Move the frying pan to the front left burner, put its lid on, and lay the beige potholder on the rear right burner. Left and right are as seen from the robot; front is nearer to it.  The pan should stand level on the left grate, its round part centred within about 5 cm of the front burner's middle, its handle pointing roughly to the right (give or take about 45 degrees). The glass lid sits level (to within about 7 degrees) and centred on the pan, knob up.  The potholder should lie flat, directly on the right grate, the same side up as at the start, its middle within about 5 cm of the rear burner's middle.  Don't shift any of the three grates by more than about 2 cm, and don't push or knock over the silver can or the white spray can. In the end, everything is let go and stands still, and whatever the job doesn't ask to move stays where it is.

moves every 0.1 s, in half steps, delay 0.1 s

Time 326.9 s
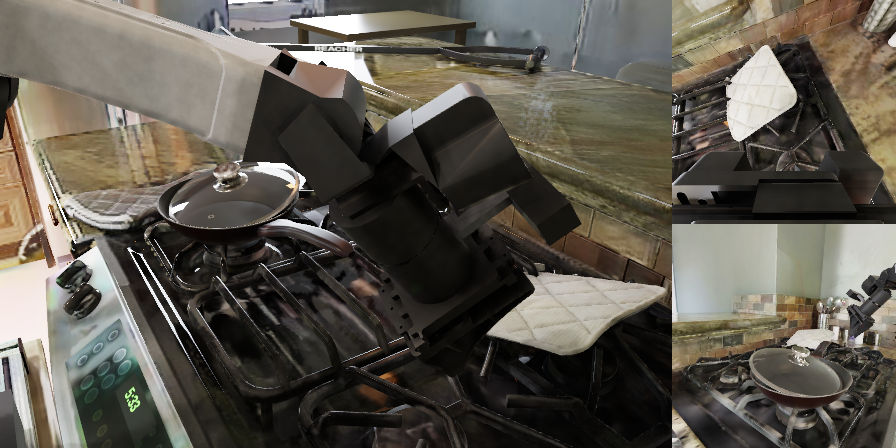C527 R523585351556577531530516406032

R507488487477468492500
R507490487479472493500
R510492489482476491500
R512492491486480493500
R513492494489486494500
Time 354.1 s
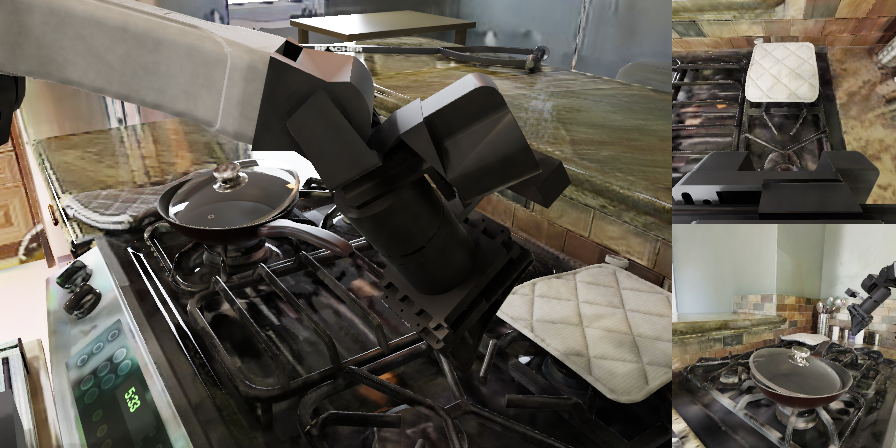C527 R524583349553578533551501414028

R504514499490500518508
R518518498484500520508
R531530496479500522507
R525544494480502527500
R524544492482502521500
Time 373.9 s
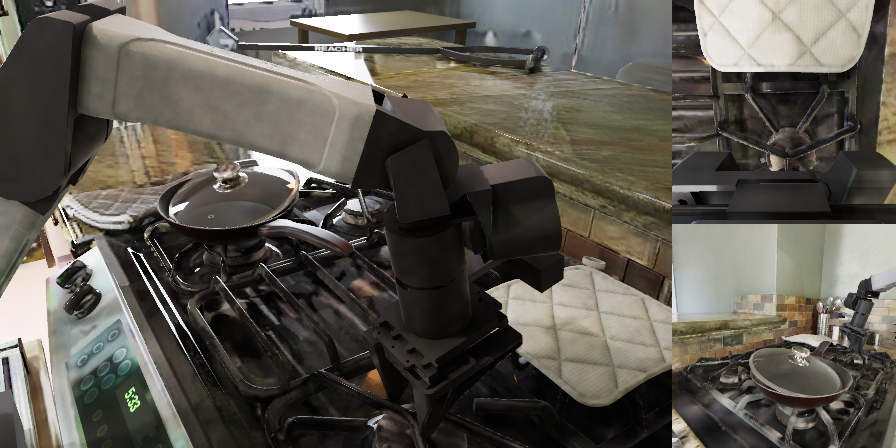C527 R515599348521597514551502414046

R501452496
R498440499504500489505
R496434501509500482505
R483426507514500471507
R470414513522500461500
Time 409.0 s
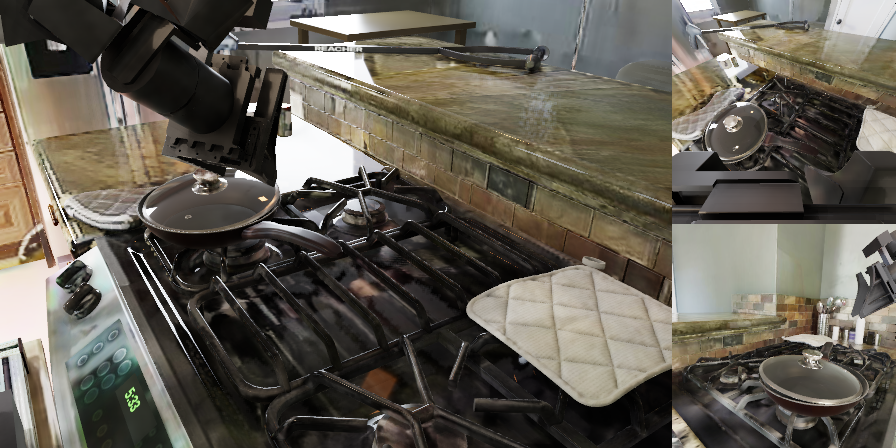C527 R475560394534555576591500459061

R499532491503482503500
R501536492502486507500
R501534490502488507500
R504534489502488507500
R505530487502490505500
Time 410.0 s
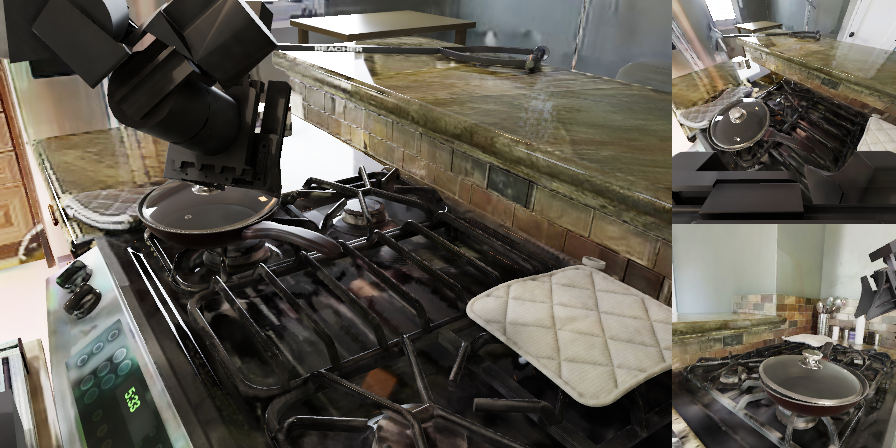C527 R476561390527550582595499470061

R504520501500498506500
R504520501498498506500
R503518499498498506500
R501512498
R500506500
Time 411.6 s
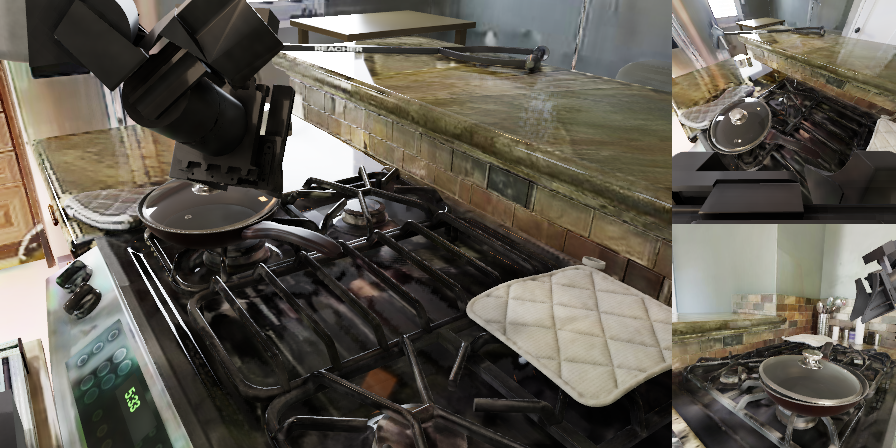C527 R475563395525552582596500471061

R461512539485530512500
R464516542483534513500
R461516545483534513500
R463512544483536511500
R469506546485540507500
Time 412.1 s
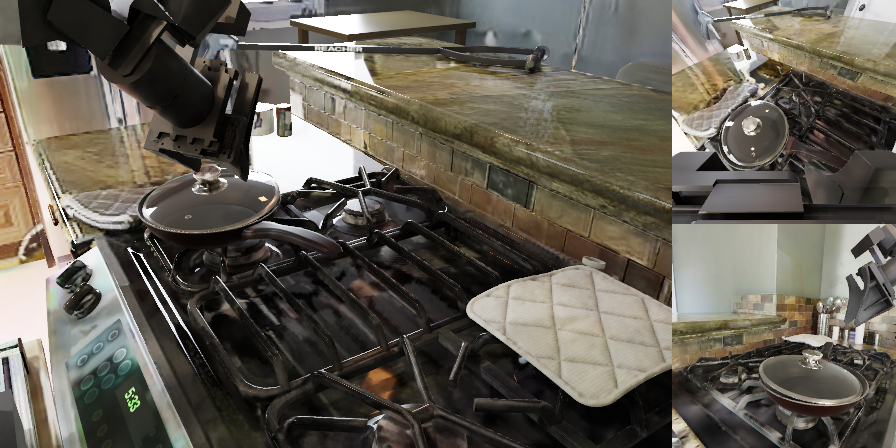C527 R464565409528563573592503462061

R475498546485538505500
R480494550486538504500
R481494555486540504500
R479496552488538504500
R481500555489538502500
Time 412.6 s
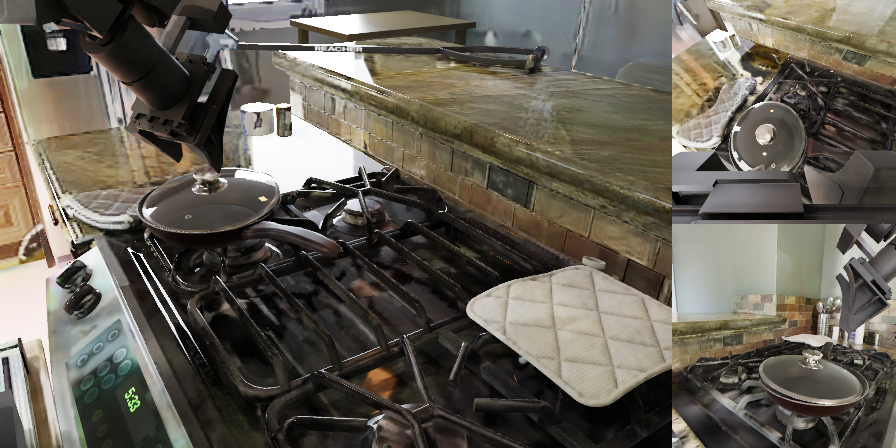C527 R455566421532572562587502452061

R482504557489538502500
R484504550493534502500
R492514546496530501500
R500518542496528499500
R503512533499522497500
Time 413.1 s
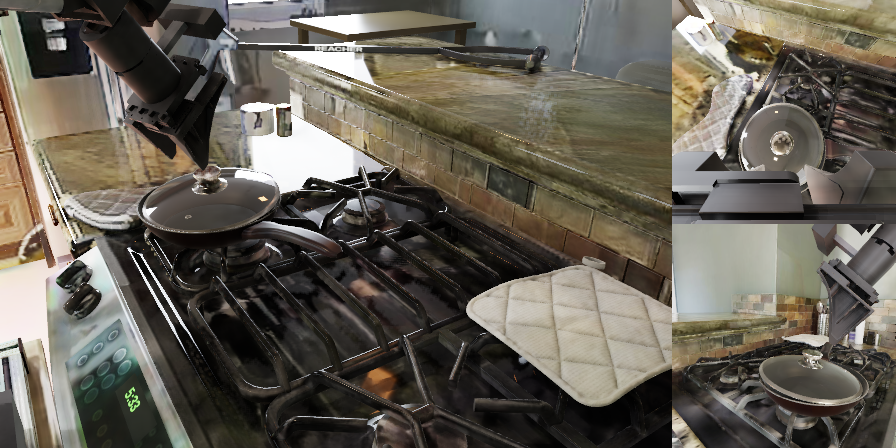C527 R449571433538579549579500439061

R510516525501516496500
R519516519504512495500
R517516519504508495500
R513524511501506498500
R513528507498506499500
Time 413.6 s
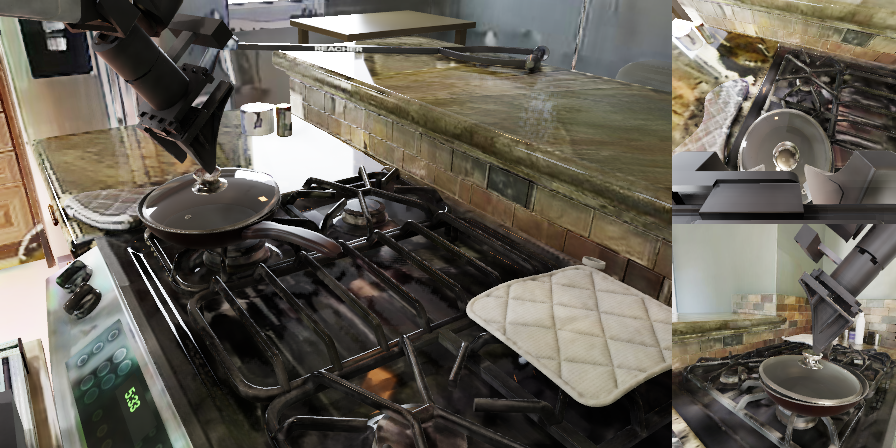C527 R451574437541577548576500435061

R509530503497506501500
R508532503496504501500
R508530501496504501500
R507530498
R509532499
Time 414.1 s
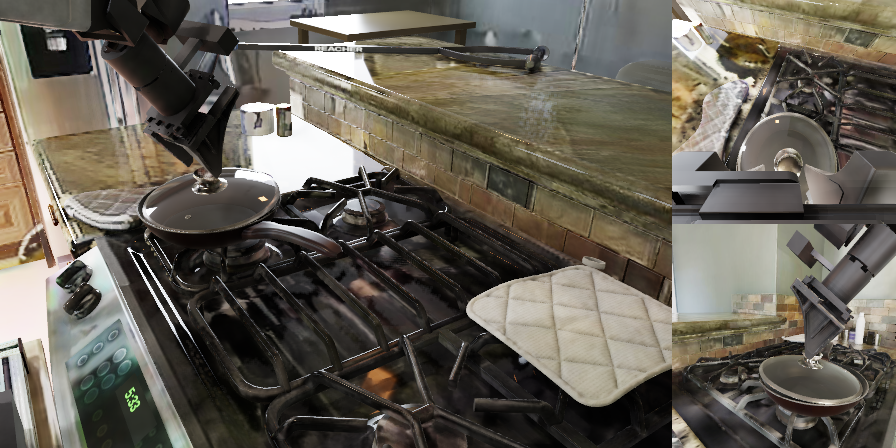C527 R452576440541577548576500435061

R508528496
R505526491496504501500
R503522491
R503520491
R503518492
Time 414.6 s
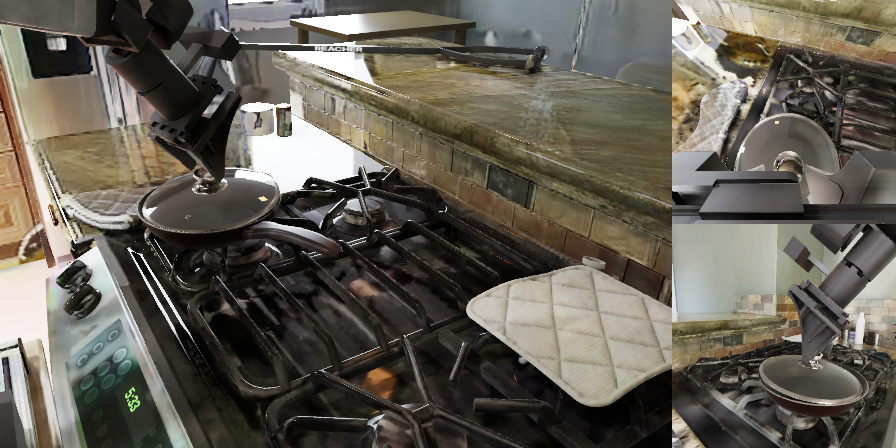C527 R453578440541577548576500435061

R503518491
R503514492
R504510495
R503504497
hold
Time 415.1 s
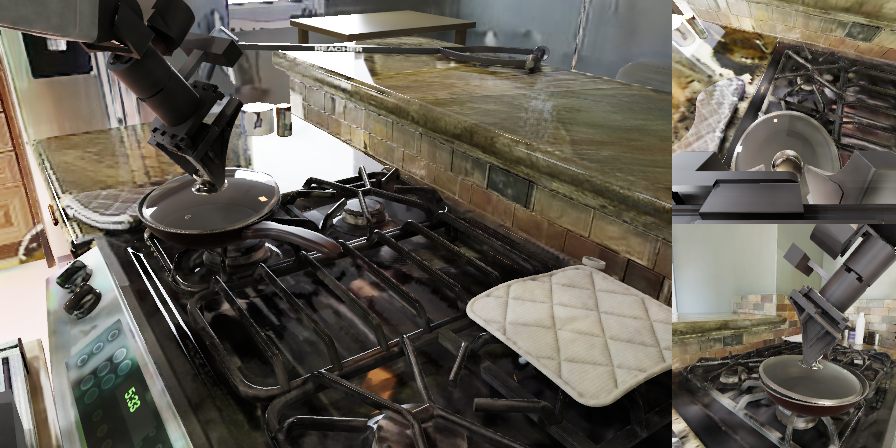C527 R453580439542578547576499435061

hold
hold
hold
R499498502502500501460
R499498502502500501460
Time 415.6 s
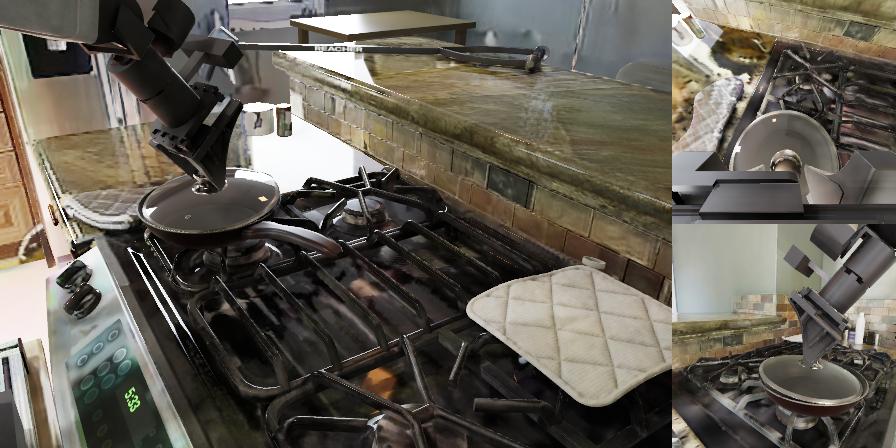C527 R453580439542578546575499434053

R500500500500500500460
R497500501500500500465
R497500501500500500465
R497498501500500500465
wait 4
R502494501502500501490
R502488501503500499490
R503480503
R503472503504500499490
R503470503499500502490
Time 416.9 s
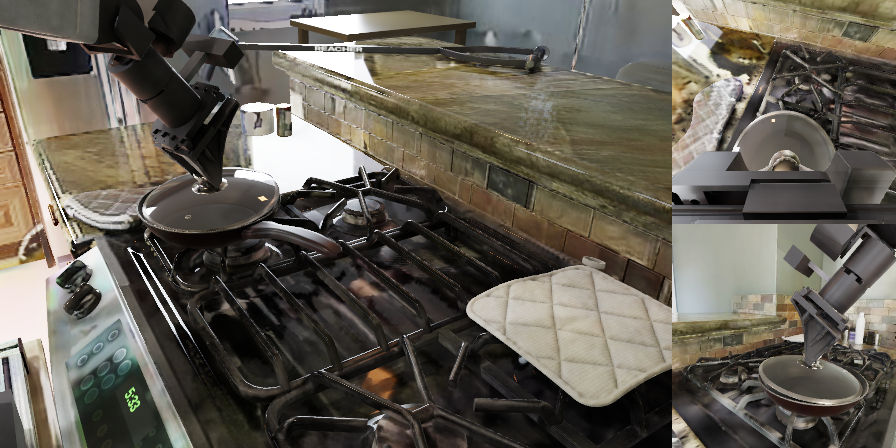C527 R454580439542578546575499433037

R503470503495500507490
R507468509498500506490
R509468516501498503490
R509468516
R509468516509498499490
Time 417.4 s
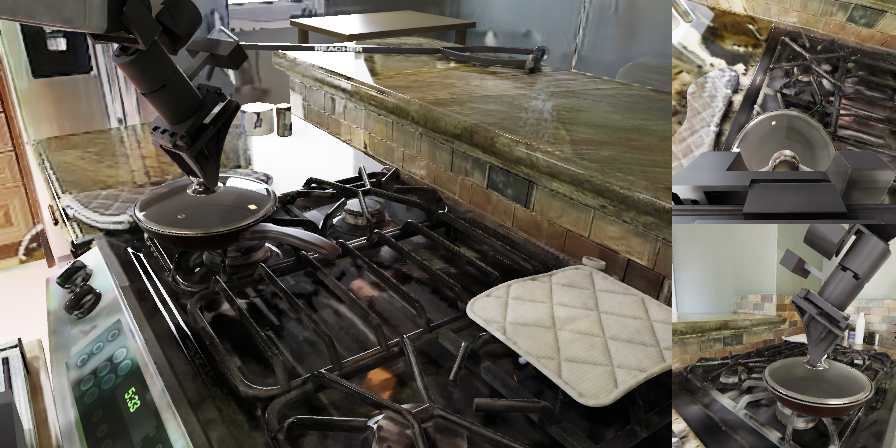C527 R453580437538584539574497433037

R509468516510498497490
R509468516510498497490
R509468516510498497490
R509468516510498497490
R508472513508498496490
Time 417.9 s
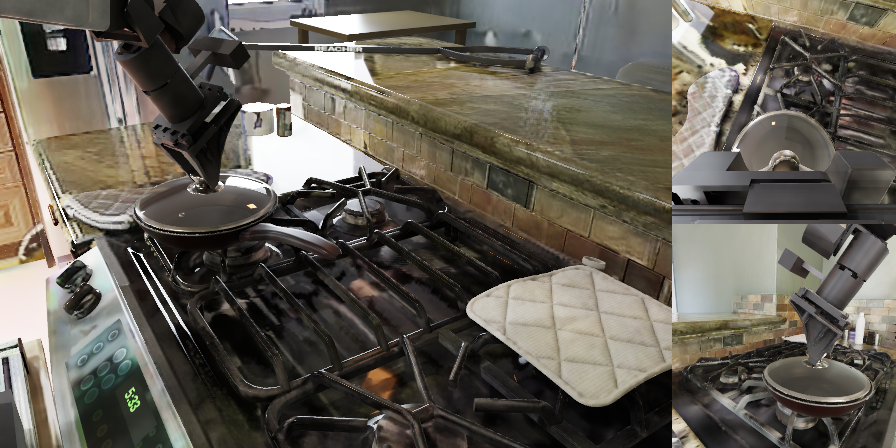C527 R453579438538583540574498433037

R506480508505500498490
R501490503
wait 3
R499498497
R497498497
R494498494
R493500491
R491504490
R491506488498500499490
R491508488
R493510489
R493510489
R493510489
R493510489
R493510489
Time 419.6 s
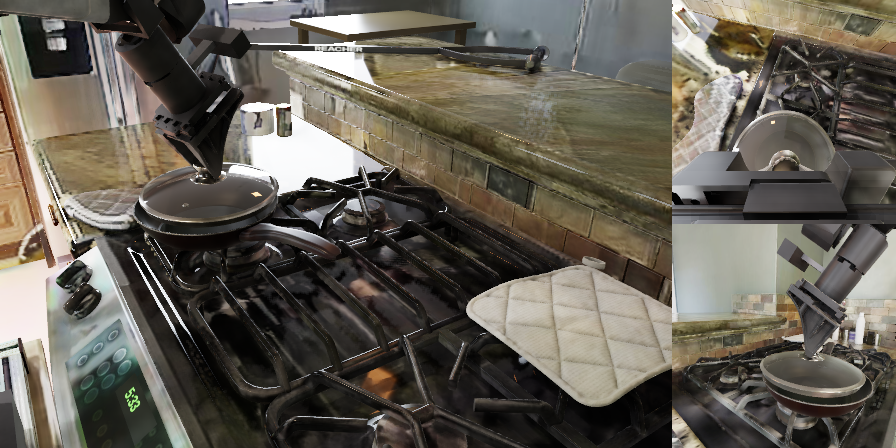C527 R454577439539582542574499433037

R494508487
R495500490
R498494495
R499494497
hold
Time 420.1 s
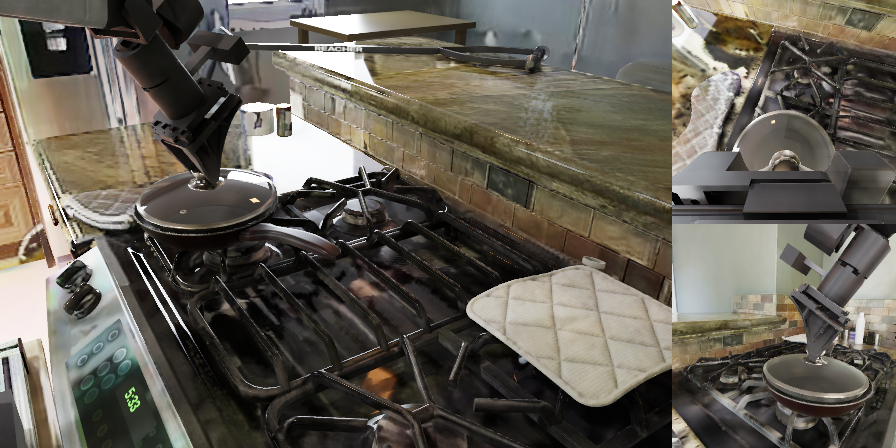C527 R453578437538583541574499433037

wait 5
R499502502499498502490
R499502502
R497506503
R496508505
R496510505497500503490
R497514503
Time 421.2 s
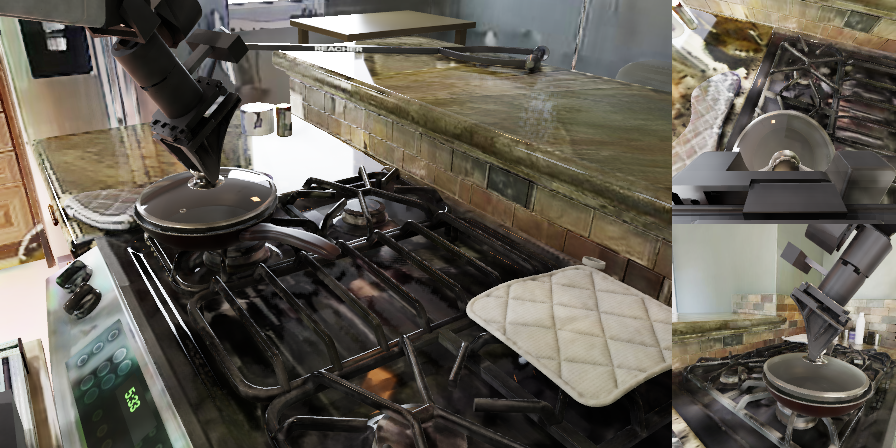C527 R453578437539583541574498433037

R499516504
R499520502494500504490
R499520502494500504490
R499522504494500504490
R499522504494500504490
R499522504494500504490
R499522504494500504490
R499522504494500504490
R499520502494500504490
R499512502
R501504504
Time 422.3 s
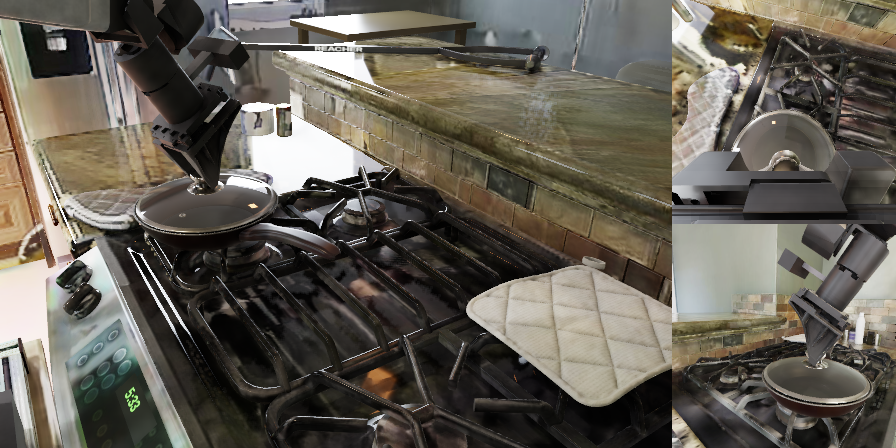C527 R453580437538584539575497433037

R501502504
R501502504
R501502504
R501502504
hold
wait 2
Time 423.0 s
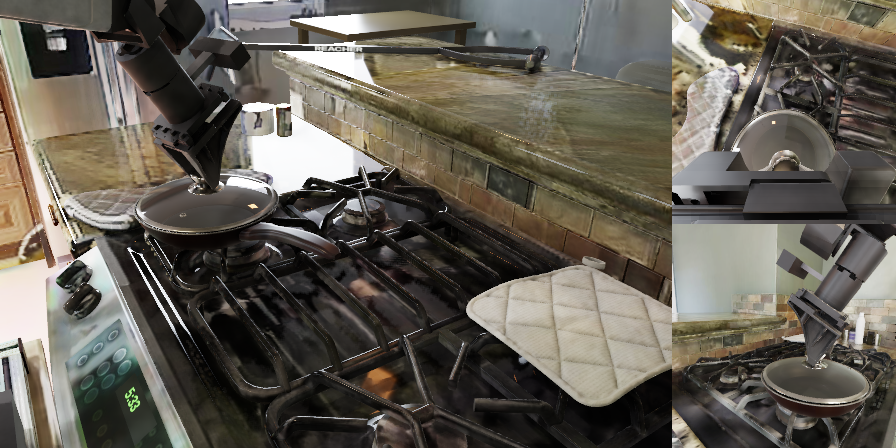C527 R453580438538584539574497433037

hold
R500502500500500500525
R500502500500500500525
R500502500500500500524
hold
hold
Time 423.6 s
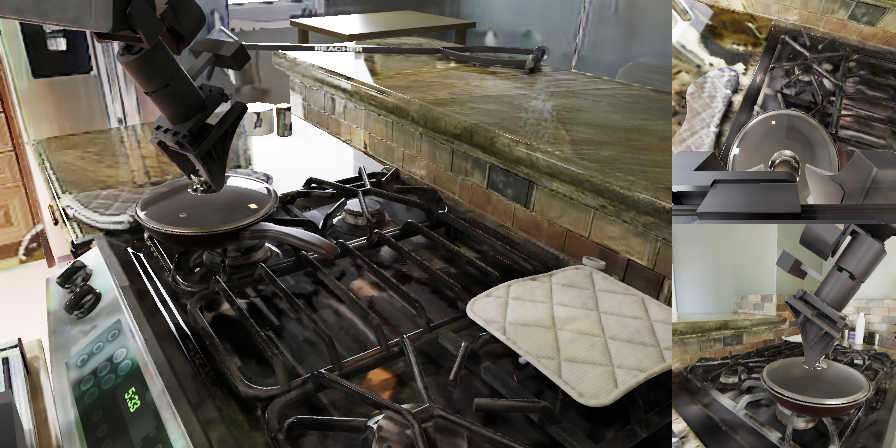C527 R453580438538584539574497433062

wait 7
R497490497
R496480494
R494456487
R495434483505498498500
R506418466513492494500
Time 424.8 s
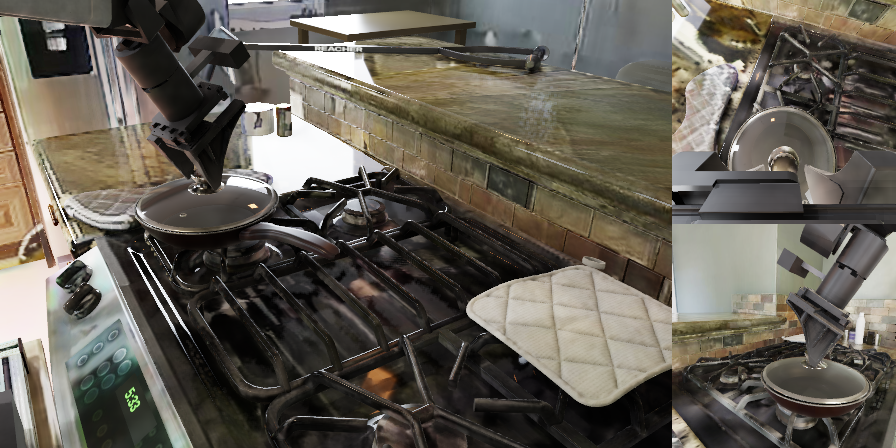C527 R452579436537585537574497433061

R516408444520486490500
R529420425524480487500
R536450411520476486500
R532484411512472489500
R528506415508468490500
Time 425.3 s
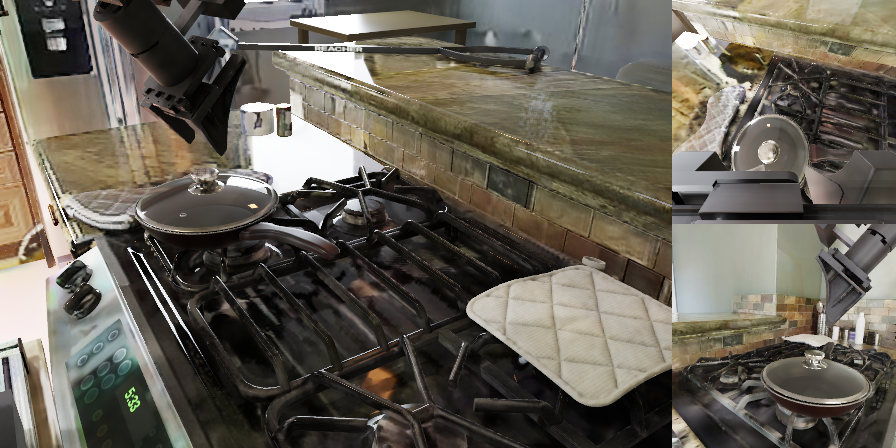C527 R459563424540575553578502438061

R527510418510466491500
R527508418512466489500
R511504446510472491500
R510504448512470491500
R514506443514468490500
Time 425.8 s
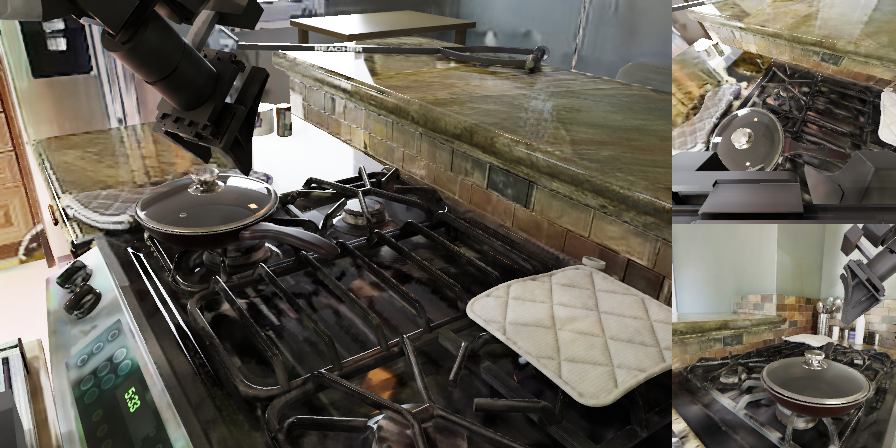C527 R467563411537568563585503447061

R524506426515470488500
R509504450512474489500
R505502462512472489500
R505502463512474489500
R508504458512478491500
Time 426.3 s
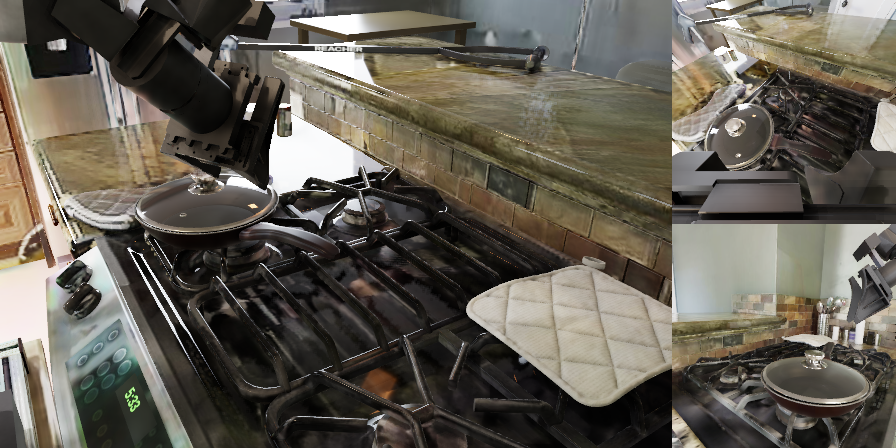C527 R474563399532559574591503458061

R502508465509478493500
R499512472506480494500
R499514478506484496500
R498516482504488499500
R498516482502490501500
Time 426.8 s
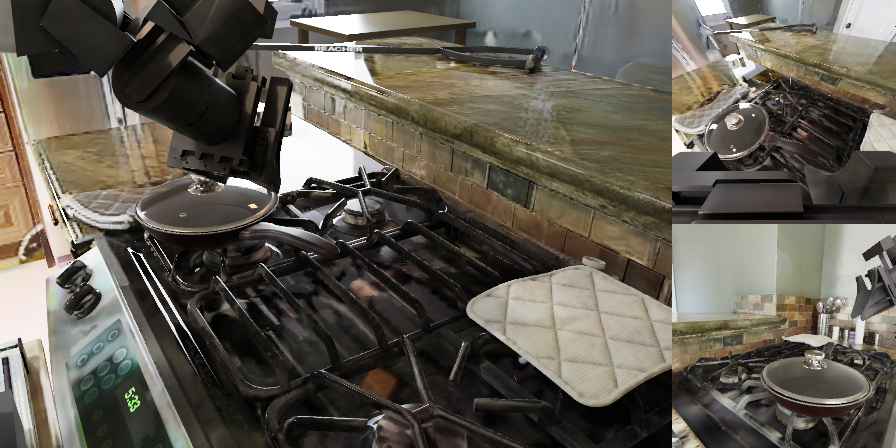C527 R476562393529553579594501465061

R500518481502490501500
R503514480503492499500
R505508480503492497500
R503506486501494496500
R501504492501494496500
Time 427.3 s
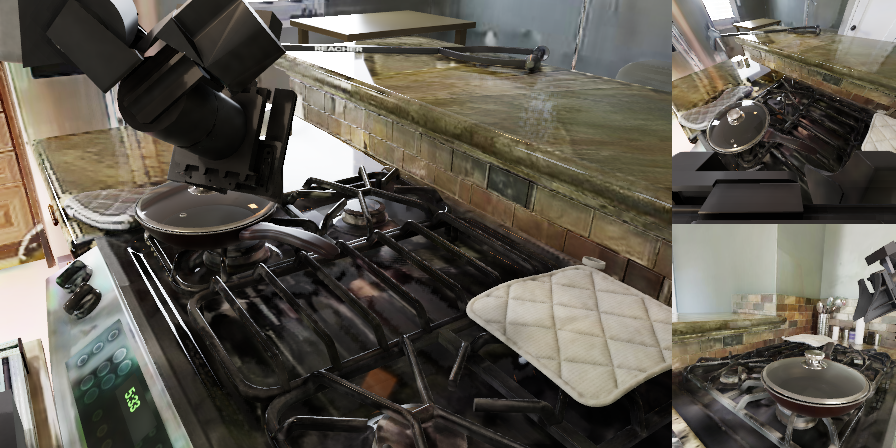C527 R477563390526551582595502469061

R499502496
R500502494
R500504494
R501504492
R500504494
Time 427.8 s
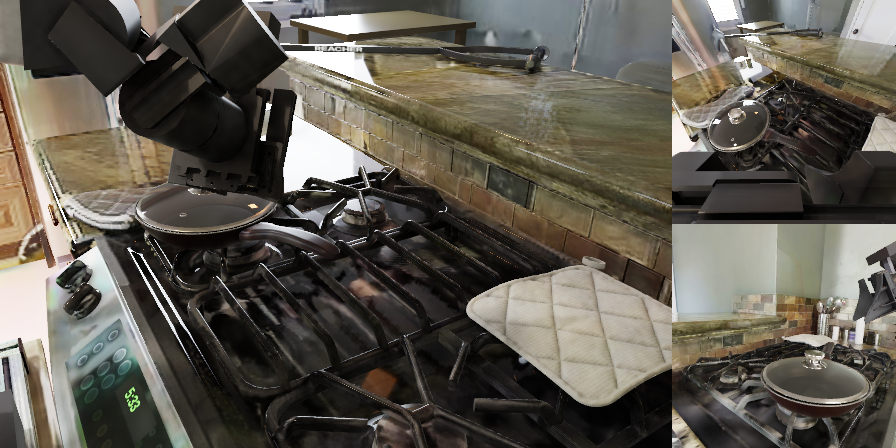C527 R477563390525550583596501471061

R499504496
hold
hold
hold
hold
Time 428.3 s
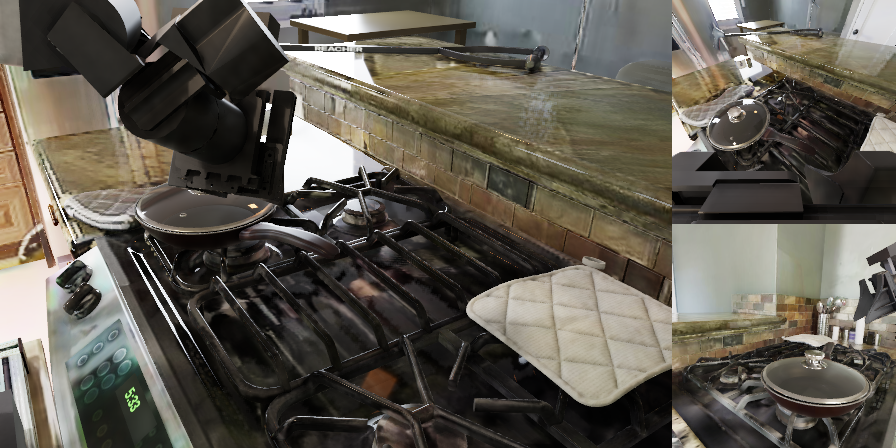C527 R477564390525550583596500471061

hold
hold
hold
hold
hold
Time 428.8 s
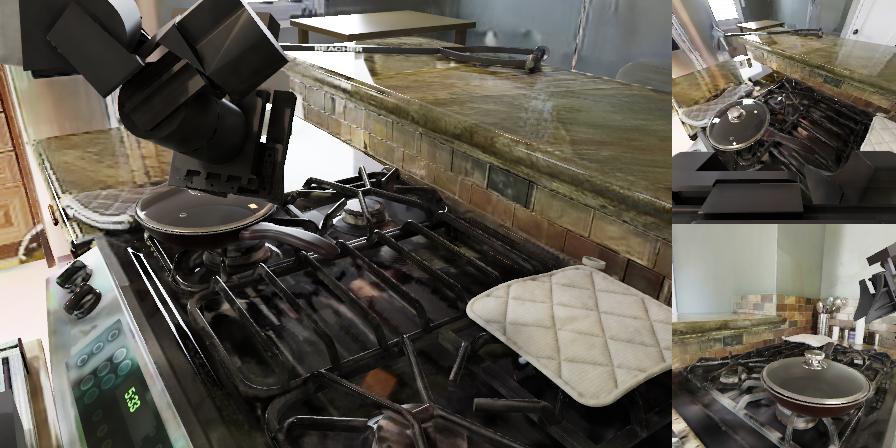C527 R477564389525550583596500471061

hold
hold
hold
hold
hold
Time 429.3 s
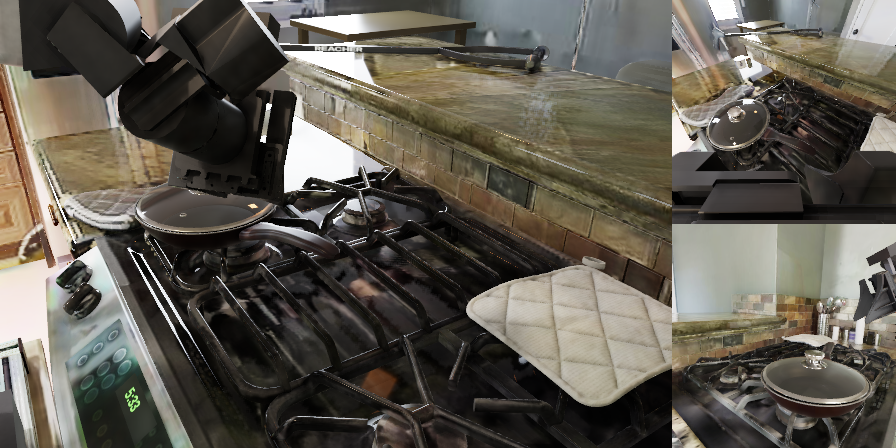C527 R477564389525550583596500471061

done
